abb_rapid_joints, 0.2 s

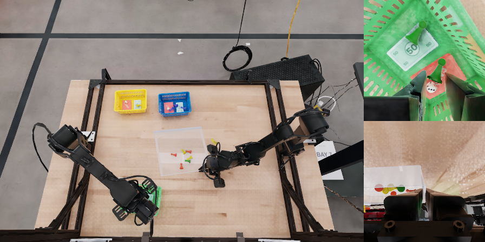R joints 16 102 31 31 5 8, -96 -74 32, -12 77 -63, -99 -13 2, 2. L joints -39 113 76 -54 0 8, -223 186 44, 0 0 -100, -68 73 0, 14. Camera -315 5 1036, 41 1 -91, 1 -100 -1
T_ROB_R: MoveAbsJ [16.5,101.9,31.4,31.0,5.3,7.8], vmax, fine, tool0;
T_ROB_R: g_MoveTo 2.4;
T_ROB_L: MoveAbsJ [-38.9,112.6,76.3,-53.6,0.2,7.8], vmax, fine, tool0;
T_ROB_L: g_MoveTo 14.2;

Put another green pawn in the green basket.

T_ROB_R: g_MoveTo 0.0;
T_ROB_L: MoveAbsJ [-39.1,113.2,75.4,-52.1,0.0,7.5], vmax, fine, tool0;
T_ROB_L: g_MoveTo 0.0;
